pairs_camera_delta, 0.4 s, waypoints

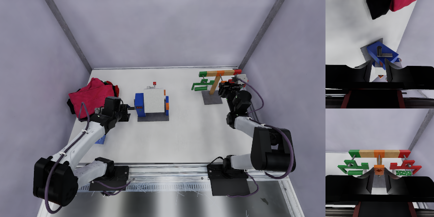R 337 -136 831, -6 -86 50, 100 -6 2, 30. L -196 11 839, -2 -19 98, -4 -98 -19, 40. Camera 860, -2 -51 -86

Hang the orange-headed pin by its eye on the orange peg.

R: position x=+0 y=+0 z=+0 rotation rx=+0.0 ry=+0.0 rz=+0.1 grip=-30 | L: position x=+4 y=-2 z=-5 rotation rx=-0.7 ry=+0.9 rz=+0.8
